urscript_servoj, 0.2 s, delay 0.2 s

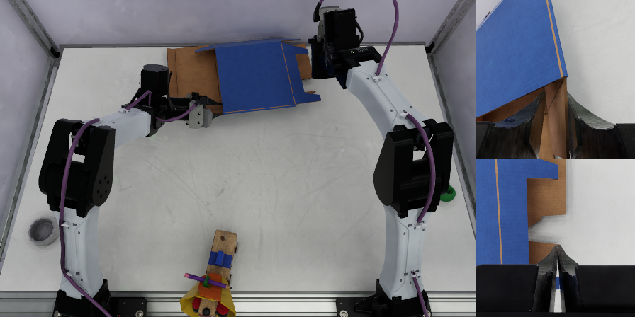R joints 11 130 113 -27 4 3, 582 -200 118, 71 7 -70, 12 -99 2, 0. L joints -13 131 83 9 63 74, 494 54 64, 14 -95 -28, -80 6 -60, 21. Camera -25 -3 869, 42 1 -91, 0 -100 -1
servoj([0.1912, 2.2682, 1.9750, -0.4775, 0.0708, 0.0440]) # right
rq_move(255) # right
servoj([-0.2255, 2.2820, 1.4536, 0.1601, 1.1048, 1.2993]) # left
rq_move(193) # left

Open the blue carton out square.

servoj([0.2042, 2.3415, 1.9707, -0.3981, 0.0669, 0.0630]) # right
servoj([-0.2274, 2.2800, 1.4487, 0.1715, 1.0967, 1.2911]) # left
rq_move(196) # left
